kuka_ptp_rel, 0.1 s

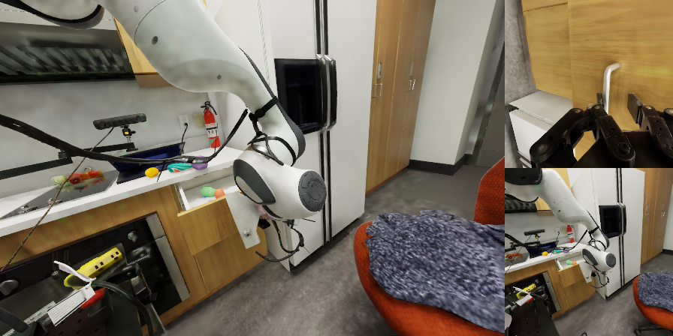R joints -14 39 -3 -117 76 116 -65, 554 26 41, 22 83 -51, 12 50 86, 36. Camera 252 -374 355, 62 72 -31, 71 -69 -16

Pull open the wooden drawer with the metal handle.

PTP_REL {A1 0.00, A2 0.03, A3 0.04, A4 0.06, A5 -0.01, A6 0.00, A7 0.05}
GRIP(36.9)
